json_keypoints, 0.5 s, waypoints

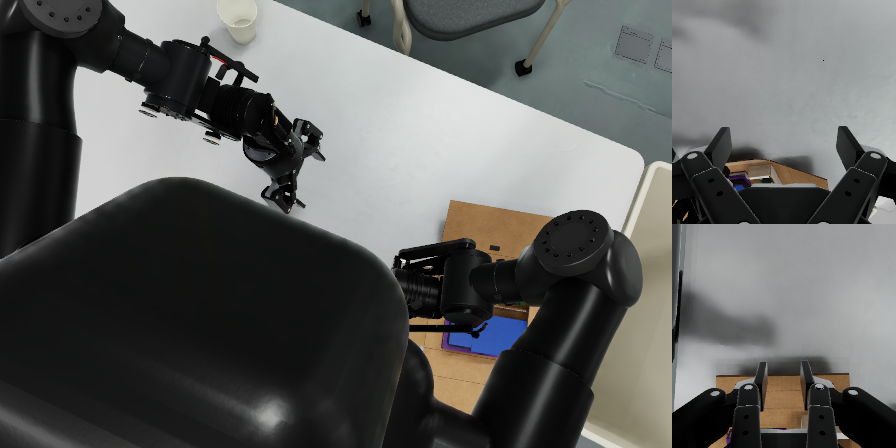R 157 -134 69, 0 0 -100, 97 26 0, 31. L 271 82 141, 2 -39 -92, 100 5 0, 87. Camera 89 -55 1047, 15 7 -99, 44 -90 0
{"right": {"points": [156.4, -133.4, 188.9, 132.1, -140.4, 68.8, 181.4, -127.3, 68.9]}, "left": {"points": [268.9, 128.4, 252.1, 324.5, 84.9, 141.3, 218.1, 79.3, 141.4]}}

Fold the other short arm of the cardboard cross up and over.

{"right": {"points": [154.5, -123.7, 169.9, 130.7, -130.0, 49.8, 179.3, -116.6, 50.0]}, "left": {"points": [269.1, 128.6, 252.2, 325.2, 85.1, 141.6, 218.0, 79.5, 141.4]}}
